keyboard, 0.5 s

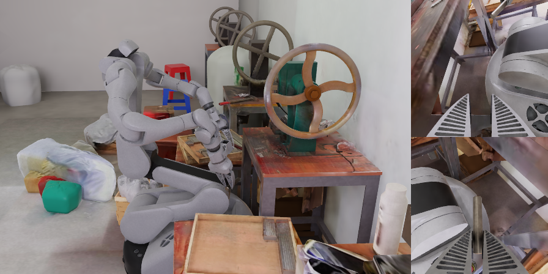R 109 818 1605, 30 90 33, 83 -7 -56, 19. L 125 787 1974, 42 78 -47, -91 38 -19, 39. Camera 915, 0 34 94, 100 0 0

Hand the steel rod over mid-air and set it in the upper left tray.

R> a2 r7 w47 k1 q10 l1 x19 L> a13 r6 s61 i3 e5 l4 z5
